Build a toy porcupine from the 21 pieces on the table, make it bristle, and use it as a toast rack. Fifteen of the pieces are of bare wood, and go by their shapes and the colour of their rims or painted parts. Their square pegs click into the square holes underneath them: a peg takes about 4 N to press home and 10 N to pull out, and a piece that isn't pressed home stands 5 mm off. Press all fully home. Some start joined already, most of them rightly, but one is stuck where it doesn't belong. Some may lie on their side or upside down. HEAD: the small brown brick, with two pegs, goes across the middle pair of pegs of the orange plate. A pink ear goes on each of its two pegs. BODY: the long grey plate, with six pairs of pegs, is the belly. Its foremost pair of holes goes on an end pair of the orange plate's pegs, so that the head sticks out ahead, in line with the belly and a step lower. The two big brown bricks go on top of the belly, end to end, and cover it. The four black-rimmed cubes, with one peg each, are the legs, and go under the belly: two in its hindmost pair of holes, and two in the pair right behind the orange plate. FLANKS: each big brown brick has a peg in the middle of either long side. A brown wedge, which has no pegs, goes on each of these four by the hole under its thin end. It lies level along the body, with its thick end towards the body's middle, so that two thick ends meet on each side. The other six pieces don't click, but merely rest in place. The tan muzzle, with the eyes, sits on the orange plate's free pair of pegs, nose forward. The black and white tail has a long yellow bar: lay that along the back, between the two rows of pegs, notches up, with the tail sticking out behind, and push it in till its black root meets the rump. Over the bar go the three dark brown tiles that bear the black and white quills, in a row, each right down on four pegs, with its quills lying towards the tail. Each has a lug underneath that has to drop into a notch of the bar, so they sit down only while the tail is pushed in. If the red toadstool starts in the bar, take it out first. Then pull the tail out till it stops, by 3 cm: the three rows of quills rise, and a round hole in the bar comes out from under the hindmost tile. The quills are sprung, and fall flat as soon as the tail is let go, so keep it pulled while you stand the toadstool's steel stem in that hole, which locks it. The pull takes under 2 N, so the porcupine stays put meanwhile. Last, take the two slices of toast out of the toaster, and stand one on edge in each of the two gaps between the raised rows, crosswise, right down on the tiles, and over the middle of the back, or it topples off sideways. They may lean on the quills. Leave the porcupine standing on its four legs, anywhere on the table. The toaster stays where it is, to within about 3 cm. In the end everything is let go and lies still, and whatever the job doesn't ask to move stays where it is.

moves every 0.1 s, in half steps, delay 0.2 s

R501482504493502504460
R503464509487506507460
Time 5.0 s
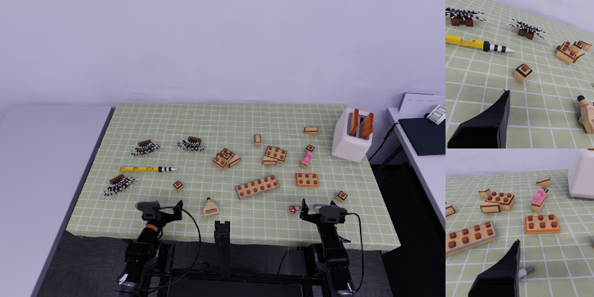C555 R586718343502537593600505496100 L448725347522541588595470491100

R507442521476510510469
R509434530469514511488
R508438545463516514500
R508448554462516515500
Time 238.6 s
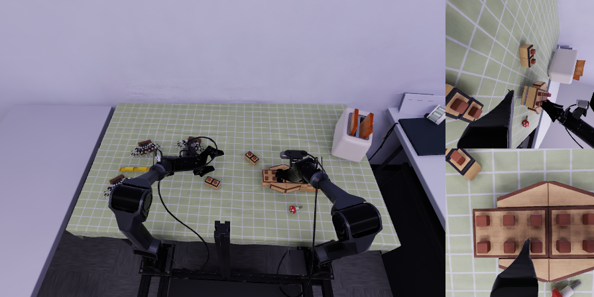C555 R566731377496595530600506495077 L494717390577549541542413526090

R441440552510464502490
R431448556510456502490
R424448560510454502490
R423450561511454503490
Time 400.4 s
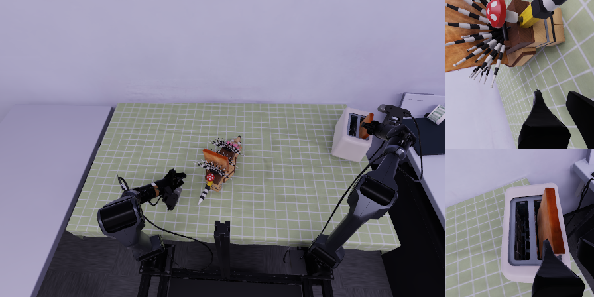C555 R653695414513568572593516467034 L455734373564551557465586463031

R500526531
R497518523
R497514520
R497512520
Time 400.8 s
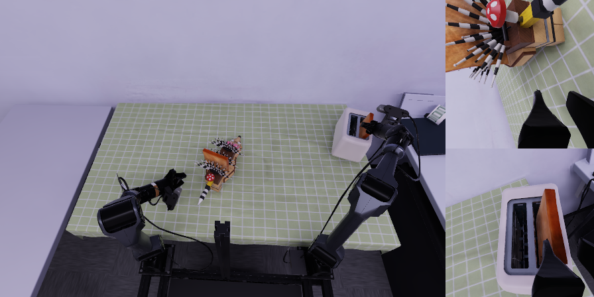C555 R654698417514568572593516467034 L455734373564551557465586463031

R497512520
R497510514
R496510513
R496510515
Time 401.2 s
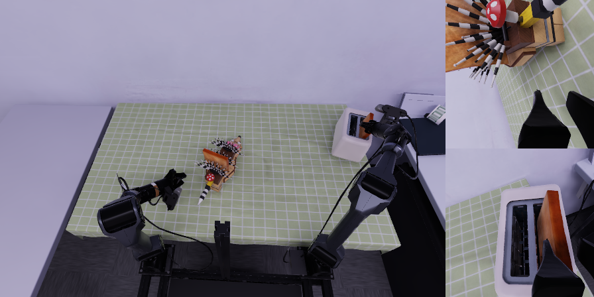C555 R655701419514568572593516467034 L455734373564551557465586463031

R496510515
R494510514
R496510513
R496506510
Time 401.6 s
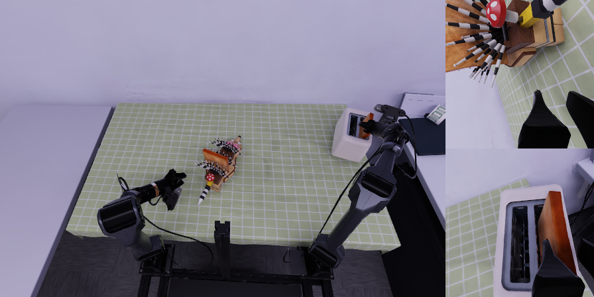C555 R656702421514568572593516467034 L455734373564551557465586463031

R494504506
R493502504
R493500504
R493502504
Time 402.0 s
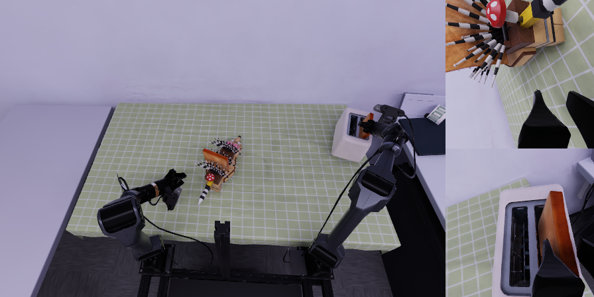C555 R656703422514568572593516467034 L455734373564551557465586463031

R493500504
R494500503501500501466
R496502501501500501466
R499502499500500500481
R499502499499500501488
R499502499500500503488
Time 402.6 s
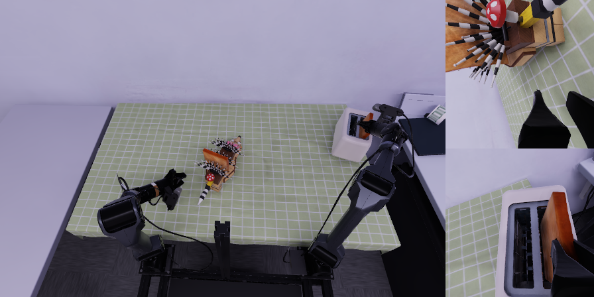C555 R655703423513567573593517467013 L455734373564551557465586463031

R499502499499500501488
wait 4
R500488497
R501476499
R504450496
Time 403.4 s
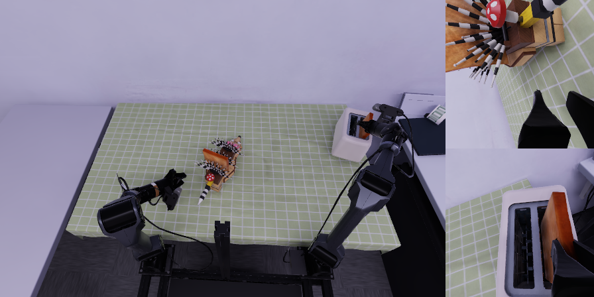C555 R655703423513567573593517467013 L455734373564551557465586463031

R507428496
R510414493
R510412490
R497424486500498500490
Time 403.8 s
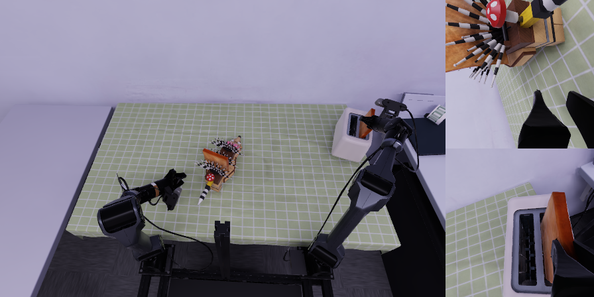C555 R654695423512568573593517468013 L455734373564551557465586463031

R483434480500492500490
R458456477500482497490
R437468475500476497490
R421472473501470496490
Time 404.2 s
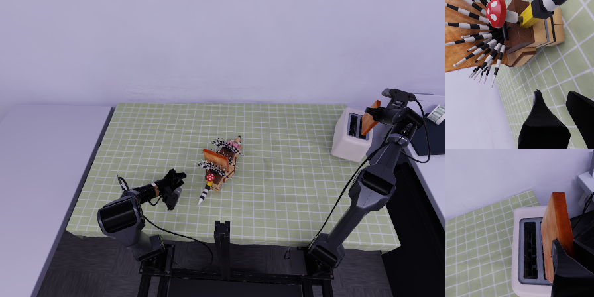C555 R653683422510568573594518471013 L455734373564551557465586463031

R413476473503468497490
R410482473503468497490
R408484475503468497490
R408486475504468496490
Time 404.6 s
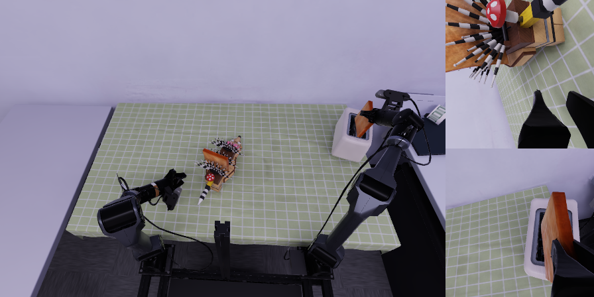C555 R642680417500568573597516484013 L455734373564551557465586463031

R410486476504470496490
R408488475503470497490
R410488473503470497490
R410490473503470497490
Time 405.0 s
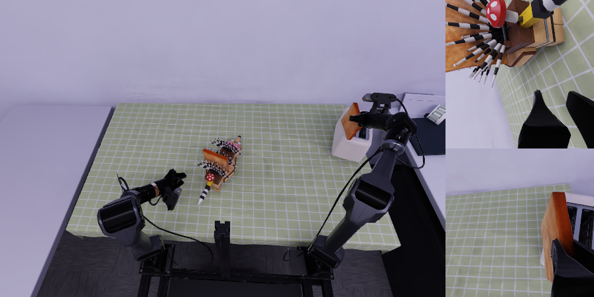C555 R626678413488568573599515502013 L455734373564551557465586463031

R410492473503470497490
R410492473503470497490
R410492473501470499490
R408492472501470499490
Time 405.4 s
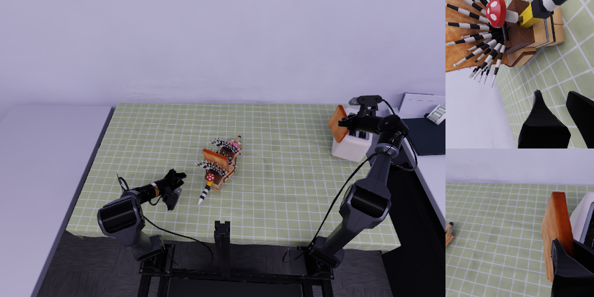C555 R614677409479568571598513516013 L455734373564551557465586463031

R408494472501470499490
R408494472503470497490
R410494473503470497490
R411496472501470499490
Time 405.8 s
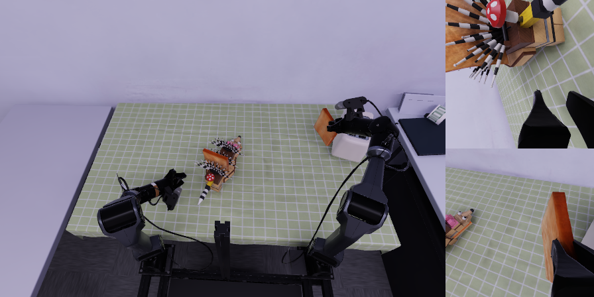C555 R599677405469568566594512531013 L455734373564551557465586463031

R410496470501470499490
R410498470501470499490
R410496470501470499490
R410498470501470499490
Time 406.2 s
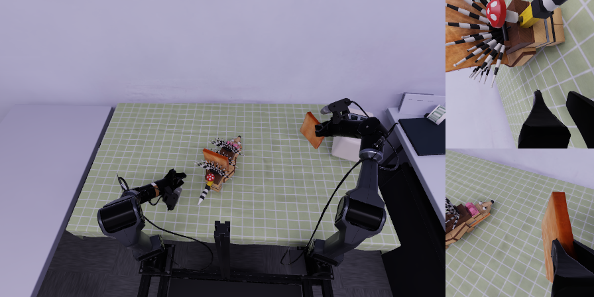C555 R585677401460569561588510546013 L455734373564550557465586463031

R410498470503470500490
R411498472501470499490
R413498470501470499490
R413500470501472499490
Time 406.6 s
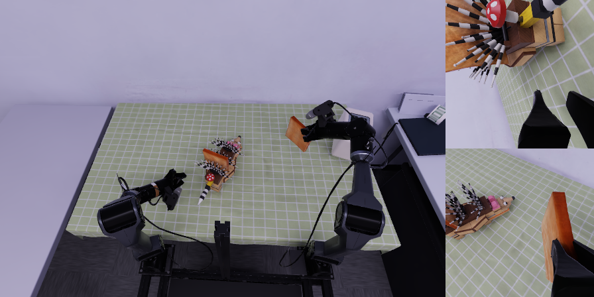C555 R571677397452569554580509560012 L455734373564550557465586463031

R413500470501472499490
R414502472501472499490
R417504475501472499490
R418504476503472497490
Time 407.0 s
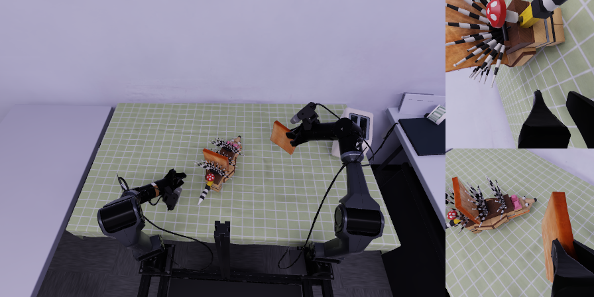C555 R556677393444569546569508572012 L455734373564550557465586463031

R418506476503472497490
R446506485503482497490
R453506492503484497490
R456504495503486497490
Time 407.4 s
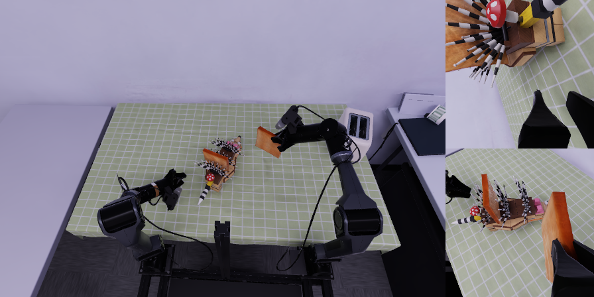C555 R542677388438570536557508582012 L455734373564550557465586463031

R455504497503486497490
R467500501504490499490
R473500504504492499490
R476500504504492499490
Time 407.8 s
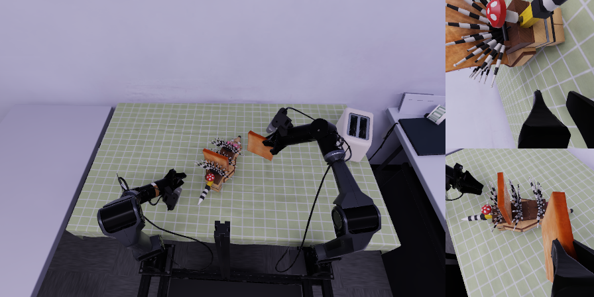C555 R534679386436571530550508586012 L455734373564550557465586463031

R477500505504494499490
R477500505504494499490
R480500505504494499490
R482500507504496499490
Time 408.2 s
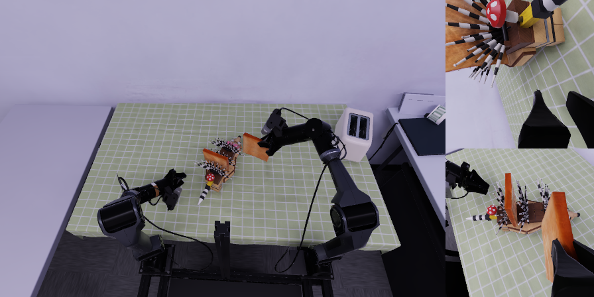C555 R530679385435571527546508589012 L455734373564550557465586463031

R484500507504496499490
R484500507504496499490
R490498507
R494496508
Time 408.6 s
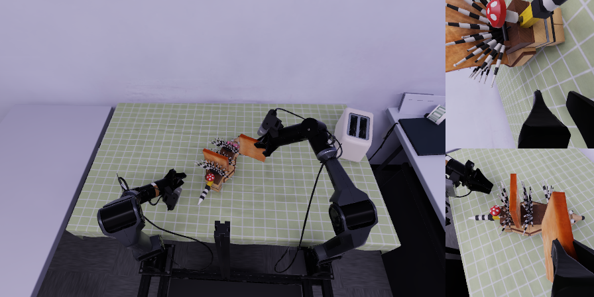C555 R527680385435571525543508590012 L455734373564550557465586463031

R498496510
R500496508
R498498507
R500498508
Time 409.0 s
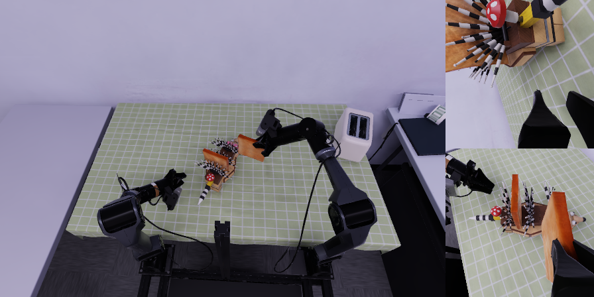C555 R526680385435572524542507591012 L455734373564550557465586463031

R500498506
R500498506
hold
hold
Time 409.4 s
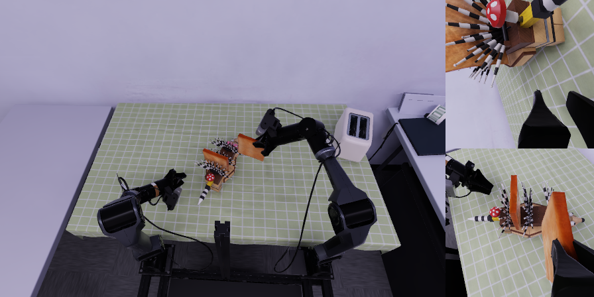C555 R526680385435571525542506590012 L455734373564550557465586463031

hold
hold
R494500497501500501490
R489502497504502501490
R472506505
